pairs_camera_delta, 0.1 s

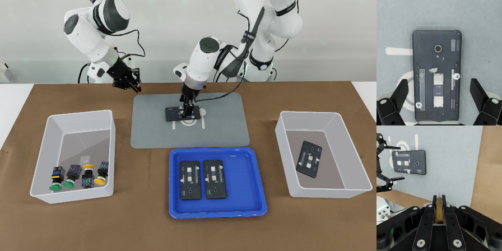R -212 -153 1010, 45 48 75, -89 34 32, 11. L -25 -72 1063, -27 57 77, -10 -82 57, 87. Camera 853, 2 -58 -81

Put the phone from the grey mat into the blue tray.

R: position x=+0 y=+0 z=+0 grip=-11 | L: position x=-3 y=+11 z=+10 rotation rx=-0.2 ry=-0.2 rz=+0.2 grip=+1
